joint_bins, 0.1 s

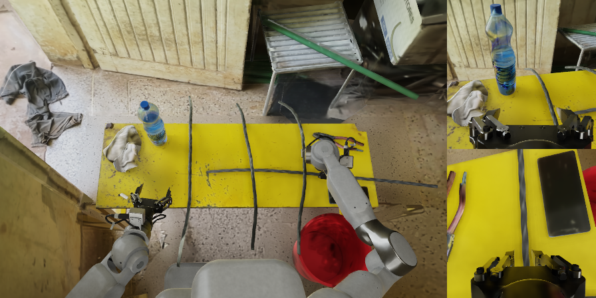R joints -22 44 -19 75 137 30 78, 527 -420 49, 13 -28 -95, -98 13 -17, 26. L joints 83 -41 -18 -137 -60 34 -40, 422 211 220, 81 -11 -57, -13 -99 0, 88. Camera 68 9 1407, 38 -2 -92, -1 -100 2

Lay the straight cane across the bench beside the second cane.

130 129 127 127 127 127 130 77 128 128 128 128 128 128 128 255
